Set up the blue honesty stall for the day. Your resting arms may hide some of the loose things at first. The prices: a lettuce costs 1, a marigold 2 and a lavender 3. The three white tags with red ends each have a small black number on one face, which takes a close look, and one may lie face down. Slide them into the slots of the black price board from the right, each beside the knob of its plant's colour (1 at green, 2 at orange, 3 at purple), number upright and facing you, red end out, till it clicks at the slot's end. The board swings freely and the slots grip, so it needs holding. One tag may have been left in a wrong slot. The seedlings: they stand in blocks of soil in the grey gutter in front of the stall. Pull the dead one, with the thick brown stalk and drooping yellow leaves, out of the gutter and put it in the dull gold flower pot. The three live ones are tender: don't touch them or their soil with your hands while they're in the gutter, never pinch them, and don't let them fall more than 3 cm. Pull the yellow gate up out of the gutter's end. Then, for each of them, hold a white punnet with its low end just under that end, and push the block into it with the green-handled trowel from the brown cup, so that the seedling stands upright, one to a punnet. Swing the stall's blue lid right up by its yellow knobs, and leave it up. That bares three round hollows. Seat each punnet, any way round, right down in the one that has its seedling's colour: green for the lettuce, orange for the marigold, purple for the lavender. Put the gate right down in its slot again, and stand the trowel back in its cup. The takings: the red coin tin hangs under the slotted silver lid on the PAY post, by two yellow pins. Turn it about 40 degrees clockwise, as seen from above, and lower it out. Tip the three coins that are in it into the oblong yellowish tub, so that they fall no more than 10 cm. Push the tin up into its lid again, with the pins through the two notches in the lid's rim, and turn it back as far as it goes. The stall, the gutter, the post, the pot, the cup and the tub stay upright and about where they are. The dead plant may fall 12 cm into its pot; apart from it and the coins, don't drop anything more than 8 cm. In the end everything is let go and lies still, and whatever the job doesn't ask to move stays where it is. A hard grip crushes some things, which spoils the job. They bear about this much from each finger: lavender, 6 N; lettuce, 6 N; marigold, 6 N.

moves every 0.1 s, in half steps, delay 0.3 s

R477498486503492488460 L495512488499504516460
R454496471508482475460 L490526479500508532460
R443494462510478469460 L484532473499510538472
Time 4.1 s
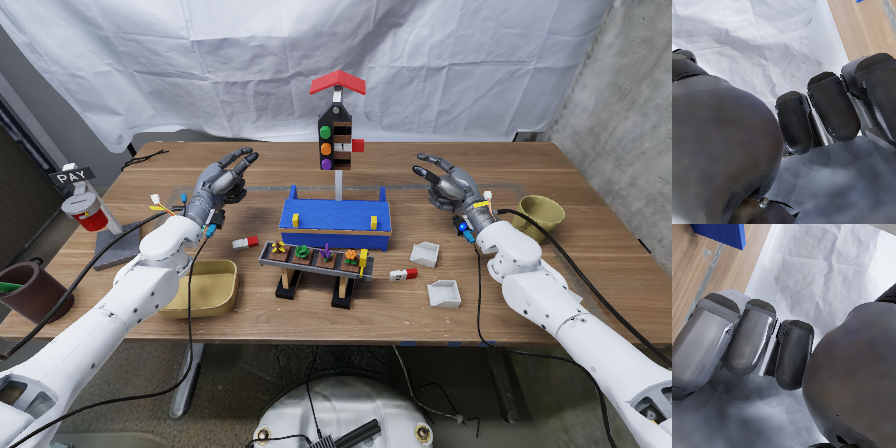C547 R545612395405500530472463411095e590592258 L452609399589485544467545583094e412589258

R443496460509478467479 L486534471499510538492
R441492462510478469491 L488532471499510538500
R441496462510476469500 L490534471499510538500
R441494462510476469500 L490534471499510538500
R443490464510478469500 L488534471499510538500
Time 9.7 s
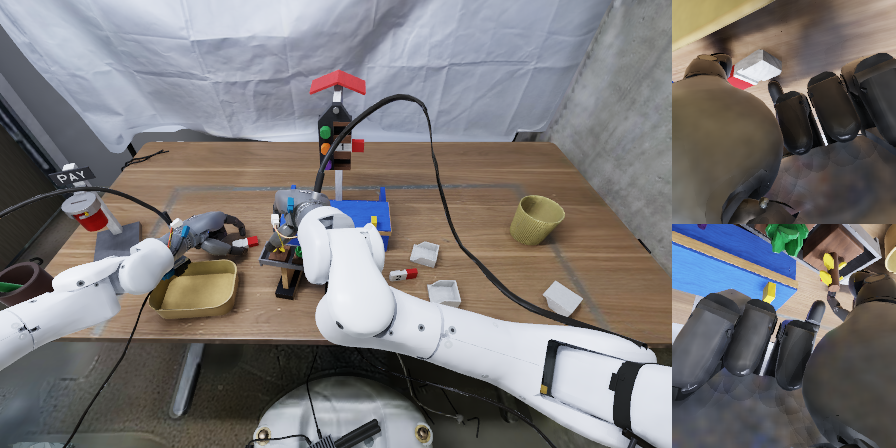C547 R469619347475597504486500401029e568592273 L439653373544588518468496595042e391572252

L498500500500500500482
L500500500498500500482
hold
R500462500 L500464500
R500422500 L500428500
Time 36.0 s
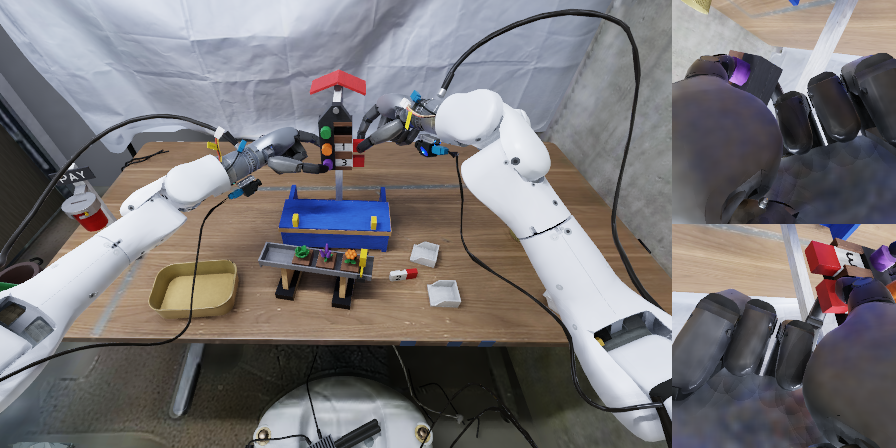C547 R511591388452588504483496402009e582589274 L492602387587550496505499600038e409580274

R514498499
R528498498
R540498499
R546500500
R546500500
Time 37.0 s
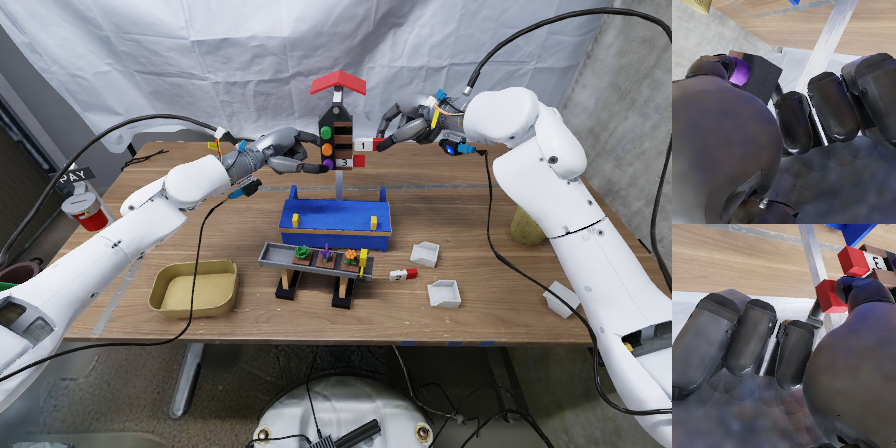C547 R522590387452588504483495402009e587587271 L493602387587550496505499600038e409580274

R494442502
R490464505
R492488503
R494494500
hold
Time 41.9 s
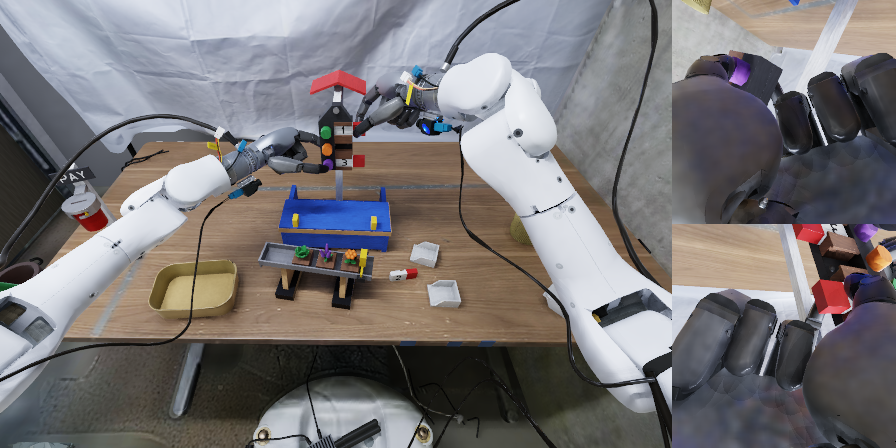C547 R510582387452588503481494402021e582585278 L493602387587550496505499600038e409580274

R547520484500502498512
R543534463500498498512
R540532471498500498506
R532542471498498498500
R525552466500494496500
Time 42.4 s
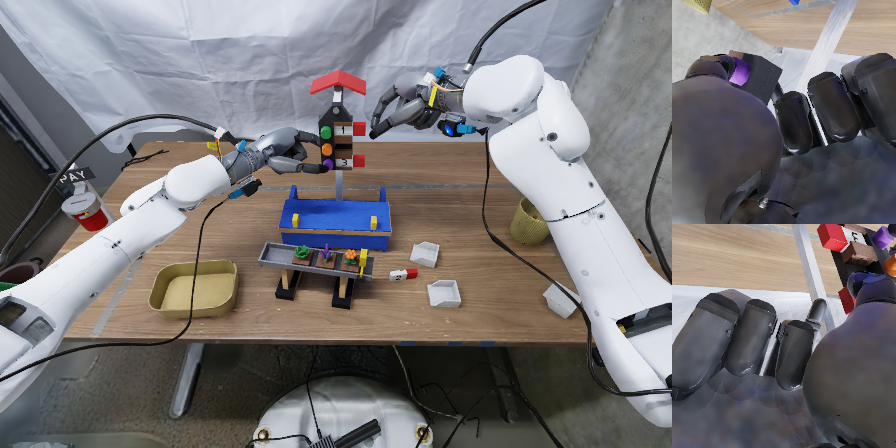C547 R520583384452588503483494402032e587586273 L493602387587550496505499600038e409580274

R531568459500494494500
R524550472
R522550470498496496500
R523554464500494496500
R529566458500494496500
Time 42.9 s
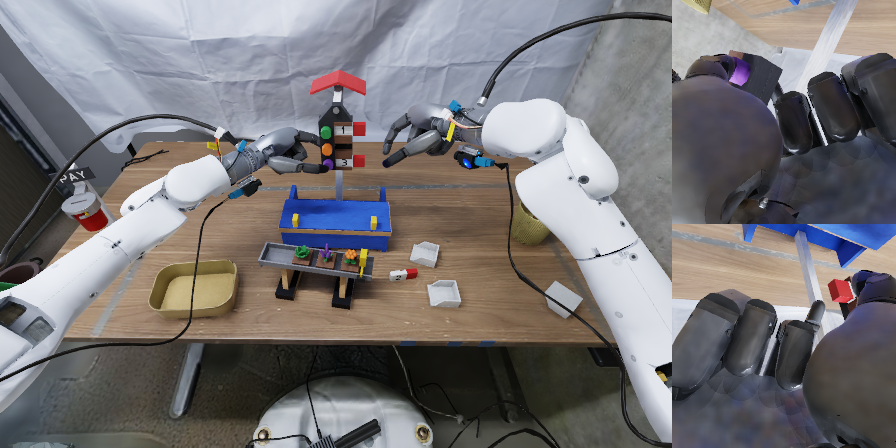C547 R526594377454589501486495401032e592589261 L493602387587550496505499600038e409580274

R524550470
R524552470498496496500
R525556466500494496500
R531570459498494494500
R524552470
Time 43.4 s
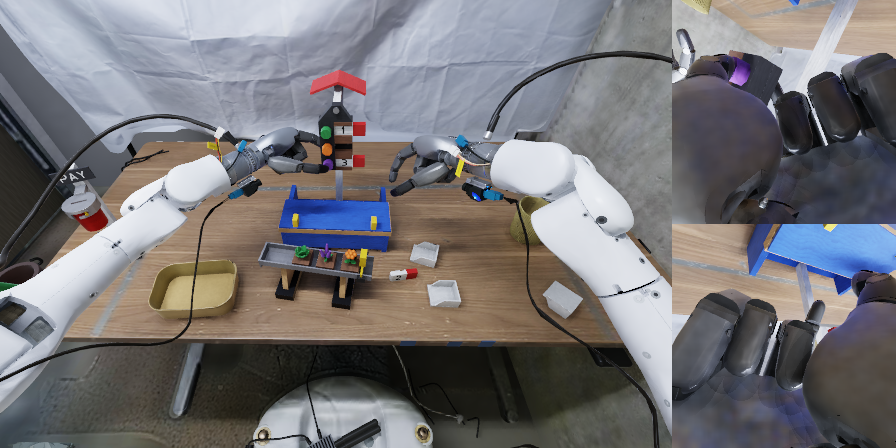C547 R529605369456590500492496400032e596590251 L493602387587550496505499600038e409580274

R522550470498496496500
R523554466500494496500
R531570457498494494500
R524550470
R524548470498496496500
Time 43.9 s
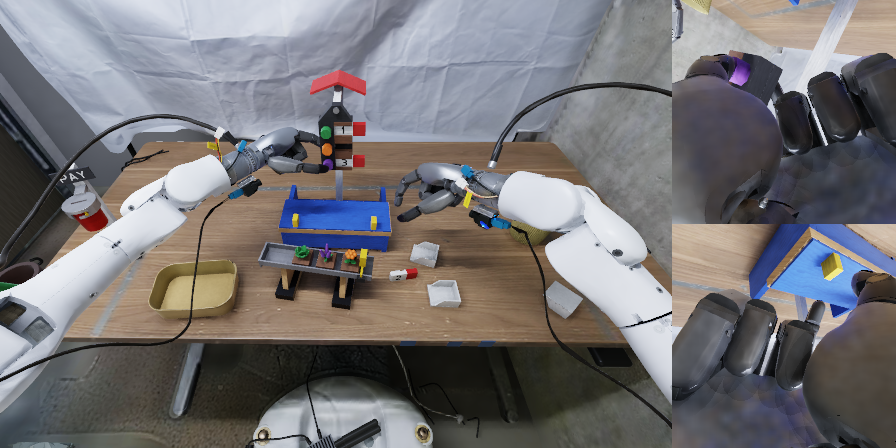C547 R533617361459591498497496400032e600589243 L493602387587550496505499600038e409580274

R523554466500494496500
R529566460500494496500
R524550470
R519544481498498496500e513490489
R511540489e510492497
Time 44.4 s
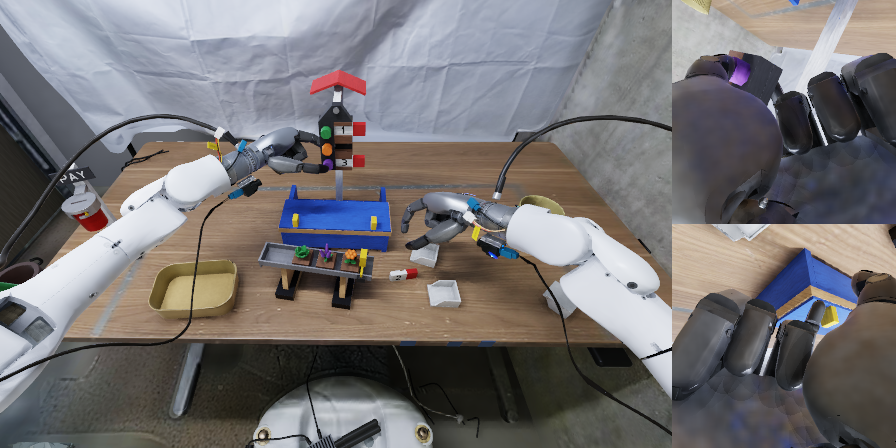C547 R538630353461592496502497400032e602588236 L493602387587550496505499600038e409580274

R509542487
R507534489
R507528491
R508522493
R506520494
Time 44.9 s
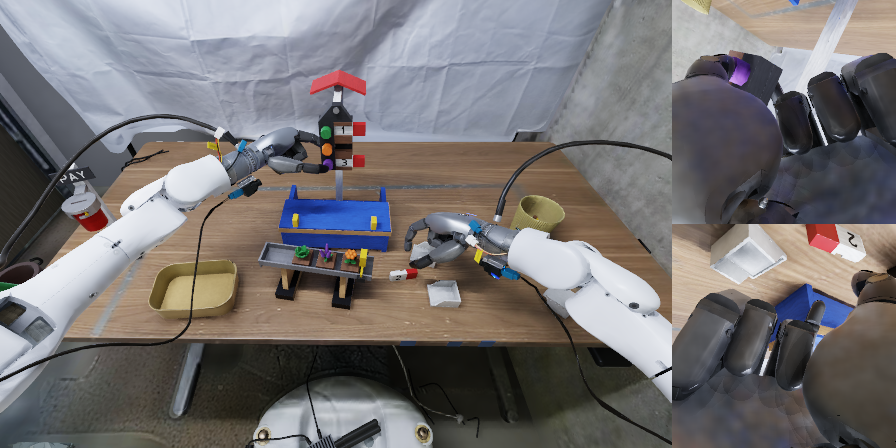C547 R540638351462592495503496400032e604587234 L493602387587550496505499600038e409580274

R506520494500498498500
R506520494
R506520494
R506512498
R504506498
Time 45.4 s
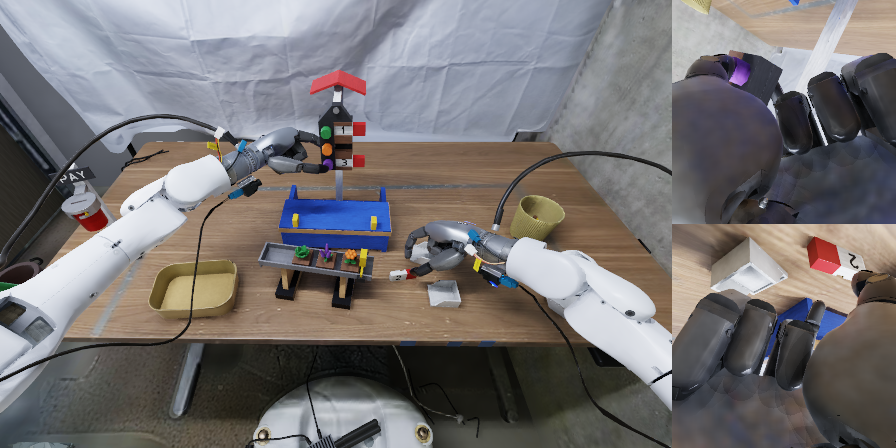C547 R540643349462593495504496400032e604587234 L493602387587550496505499600038e409580274

R504502500
R504502500
R504502500
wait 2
R504512502
R504524502
R502528502
R498524502
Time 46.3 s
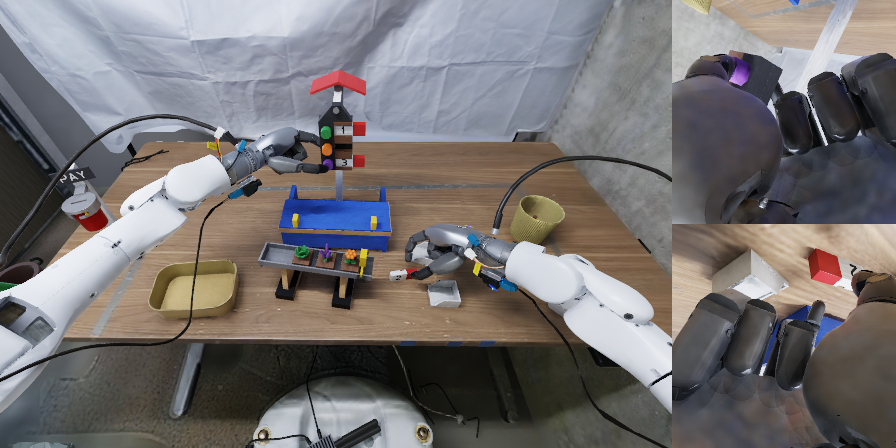C547 R541645349463593495504496400032e604587234 L493602387587550496505499600038e409580274

R498522502
R498522500
R498512500500500500466
R498504500500500500466
R498498502500500500492
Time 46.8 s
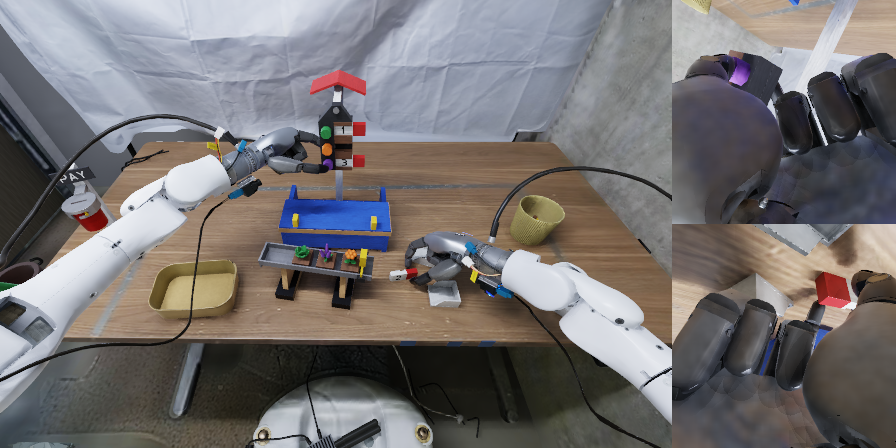C547 R541651349463593495504496400032e603588235 L492602387587550496505499600038e409580274

R498498502500500500494
R498498502500500500494
R498498502500500500494
R498462502
R498426504
R494402525502504500494
R489404541502508500494
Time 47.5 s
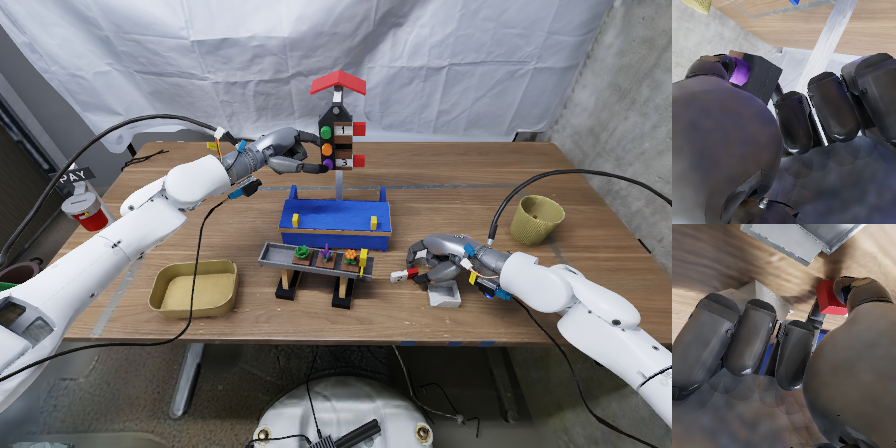C547 R541650349463593494504495400008e603588236 L492602387587550496505499600038e409580274

R480402558502508500494
R477400568502510500494
R473400570502510500494
R469400569504508500494
R471400570504508500494
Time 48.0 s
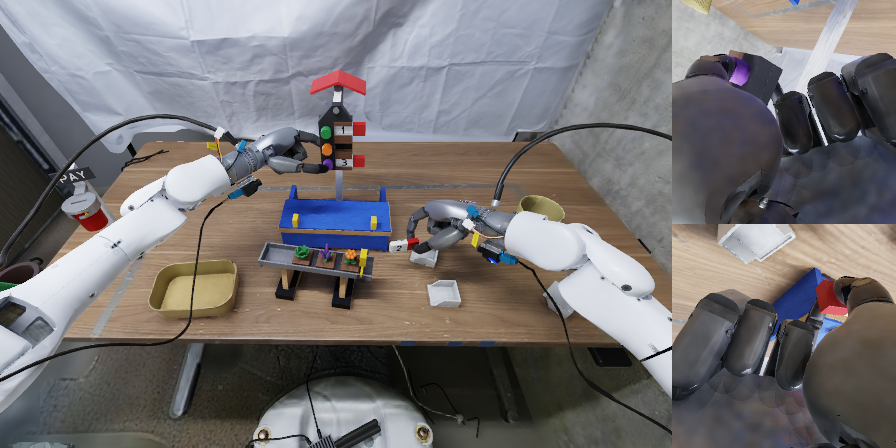C547 R539628359464593495498494400008e602587241 L492602387587550496505499600038e409580274

R473400570504510500494
R473400570502510500494
R471398570502508500494e483476594
R471406566504508500494e483472588
R473416560504508498494
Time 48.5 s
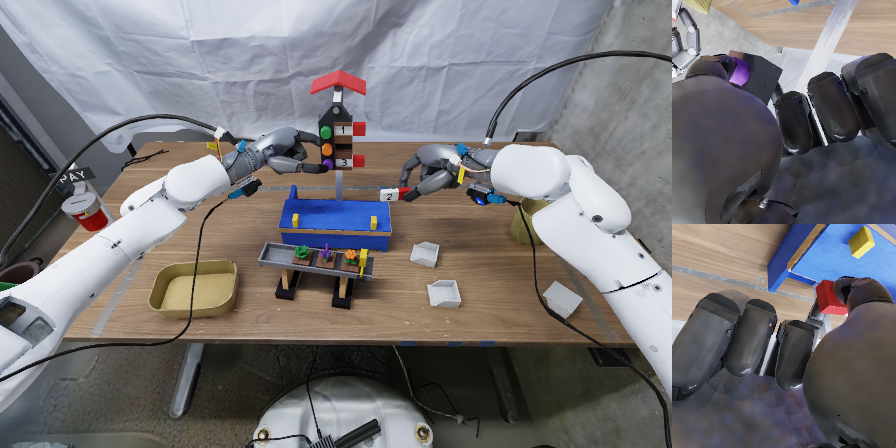C547 R533607375465594498489494401008e598587258 L492602387587550496505499600038e409580274

R471450534
R473474516
R480496504
R484500503
R486498503
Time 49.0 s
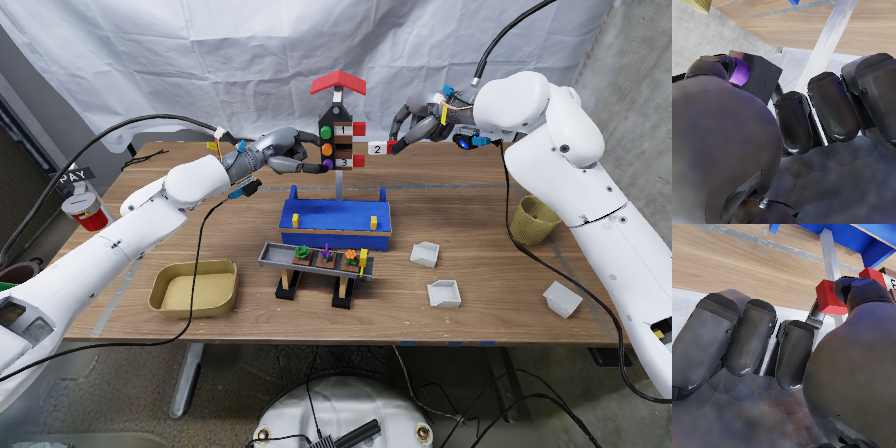C547 R526591386465594502484496401008e593583273 L492602387587550496505499600038e409580274

R486498503
R486498503
R490498503
hold
hold
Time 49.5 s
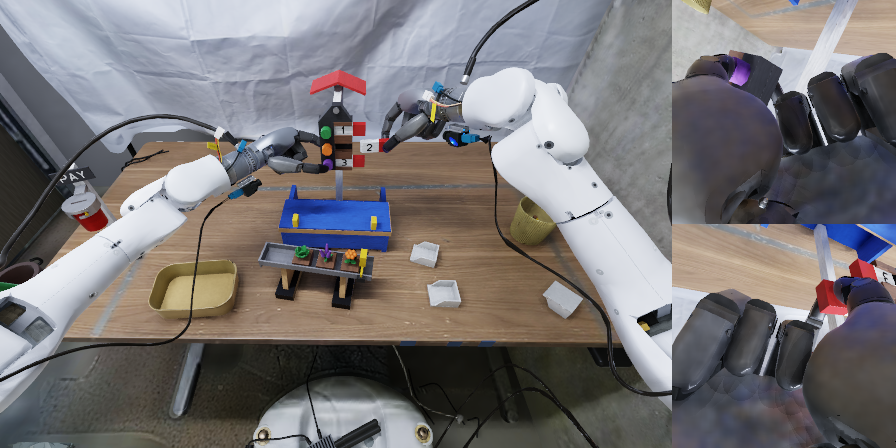C547 R523591386465594502484496401008e591583275 L492602387587550496505499600038e409580274

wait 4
R496504500498510502494
R490506499496518504494
R484504495496512504494
R485502493
R496500498
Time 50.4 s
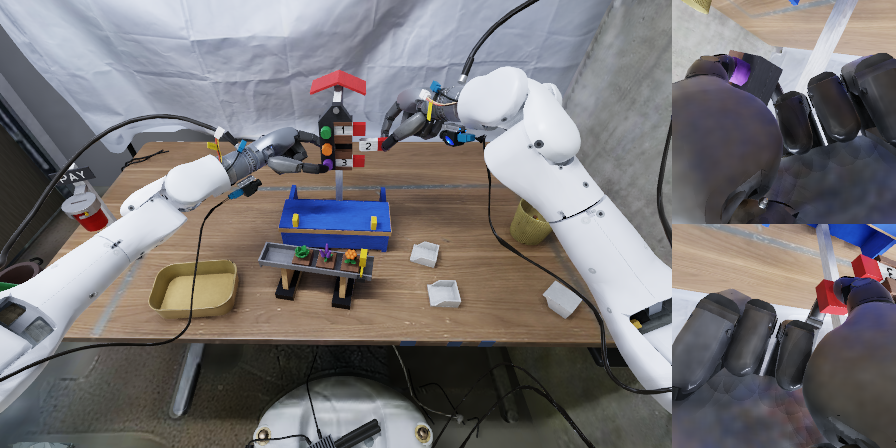C547 R523591387465593503477495403008e590583276 L492602387587550496505499600038e409580274

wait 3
R498498500
R494498500502498500494
R488498499
R486500499
R490500501
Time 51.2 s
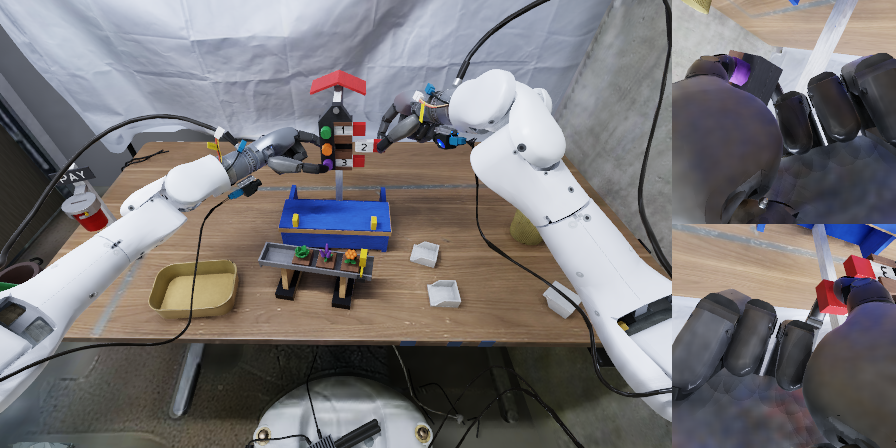C547 R521591387464593503476494403008e587584277 L492602387587550496505499600038e409580274

R490500501
R488502501
R488500501
R492500501
hold
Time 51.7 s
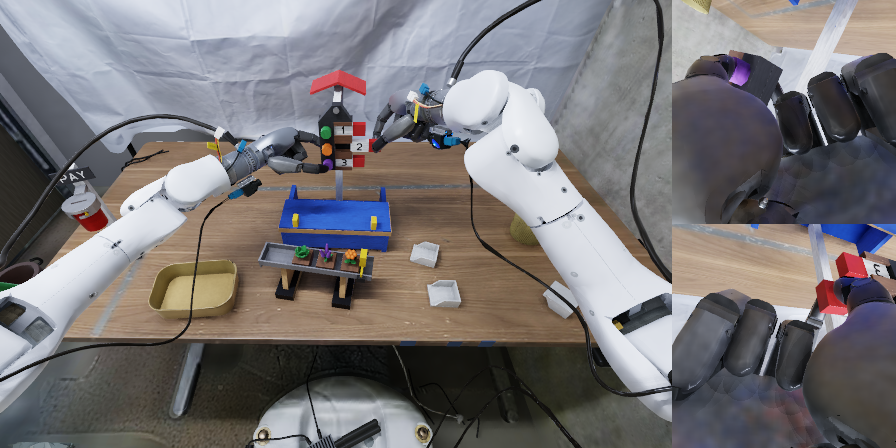C547 R518591387464593503476494403008e586584277 L492602387587550496505499600037e409580274

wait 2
R490500501
R480502502
R476502500
R478500500502498500494
R480500500
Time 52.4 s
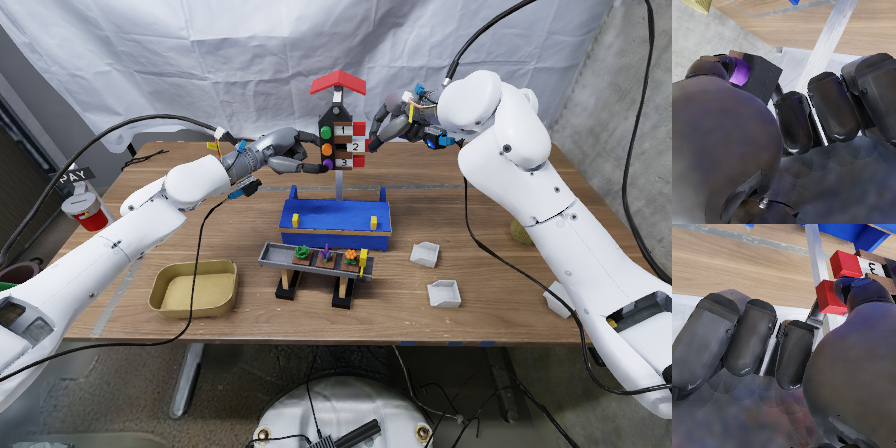C547 R516591387464593503476494403008e585584278 L492602387587550496505499600037e409580274

R482502499
R482502499
R482502499
R486502499
R492502499
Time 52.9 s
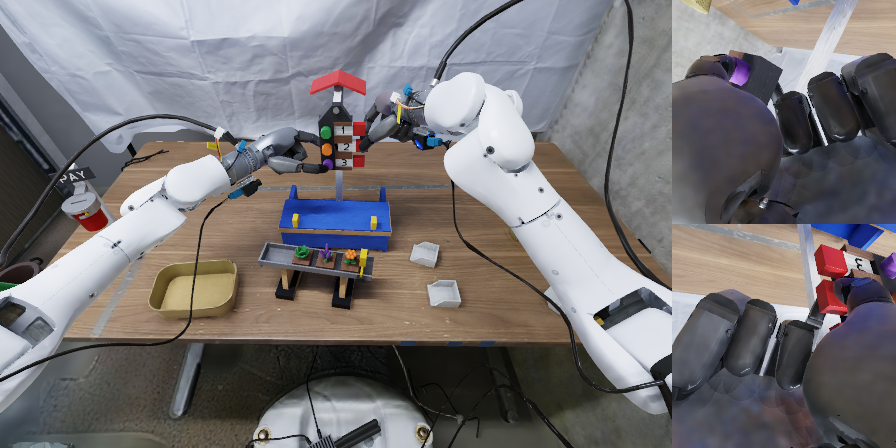C547 R511591387464593504477495403008e583585279 L492602387587550496505499600037e409580274

R494500498
R494500498
R494500498
R494500498
R494500496
R494500496
R494500498
R494500498
R494500496
R494500496
R494500496
R494500496
R496500498500498500518
R498500498500498500518
R500500498500498500514
R510500503
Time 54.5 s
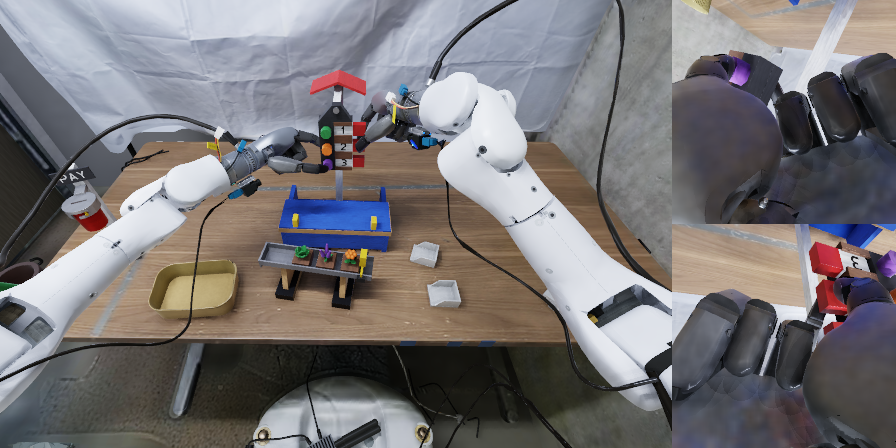C547 R510591388464593504476495403008e582585280 L492602387587550496505499600037e409580274

R540500501 L500500500500500500523
R570500501 L500500500500500500523
R562502503 L500498500500500500515
R547512488 L496492506
R540520469500502502500 L496490506
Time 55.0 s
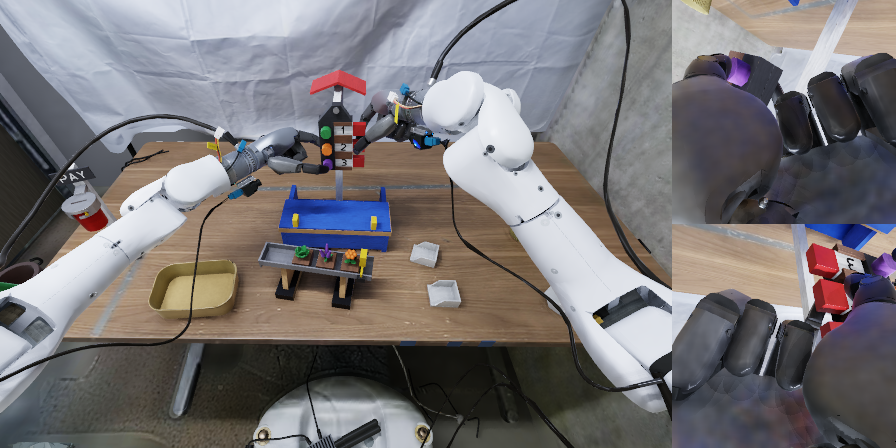C547 R514591387463593503479495402021e584585277 L493603386587550495505500600054e409580274

R536530451503502512521 L468496504
R527536438506502522521 L438500503
R519542436504502522511 L426508504498498502500
R519544434502502522500 L439528491497498508487
R515540431504500524500 L454542477497500512487
